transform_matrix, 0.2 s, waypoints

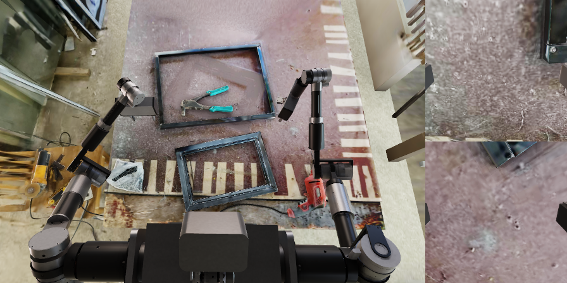R 596 -323 98, 0 0 -100, 90 -44 0, 82. L 549 311 96, 0 0 -100, 5 -100 0, 82. Camera 75 8 1193, 32 -1 -95, 2 -100 1
right matrix: 0.437 0.900 0.004 0.596 0.900 -0.437 -0.002 -0.323 0.000 0.004 -1.000 0.098; gripper: 0.082
left matrix: 0.999 0.051 -0.005 0.549 0.051 -0.999 0.001 0.311 -0.005 -0.002 -1.000 0.096; gripper: 0.082

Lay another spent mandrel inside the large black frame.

done
